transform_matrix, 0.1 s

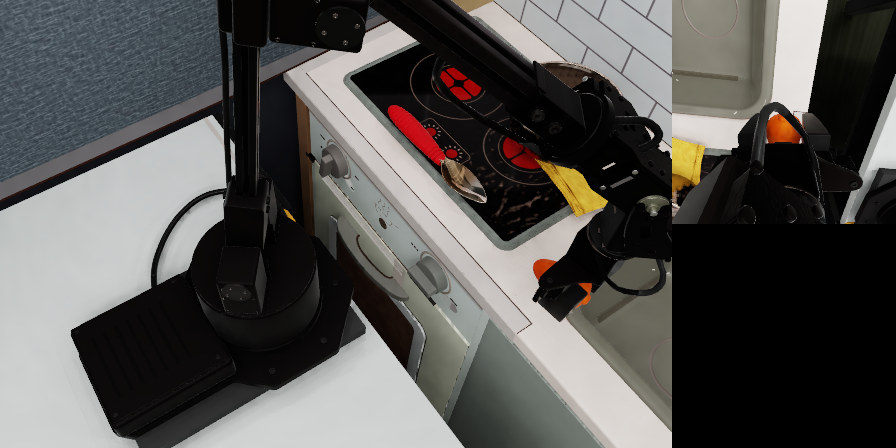R 213 -153 62, 0 1 -100, -99 -12 0, 30. Camera -103 -287 570, 30 48 -83, 84 -54 0
matrix: 0.122 -0.993 0.003 0.213 -0.992 -0.122 0.010 -0.153 -0.009 -0.004 -1.000 0.062; gripper: 0.030

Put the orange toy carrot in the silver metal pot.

matrix: 0.117 -0.993 -0.002 0.230 -0.993 -0.117 0.008 -0.135 -0.008 0.001 -1.000 0.068; gripper: 0.017
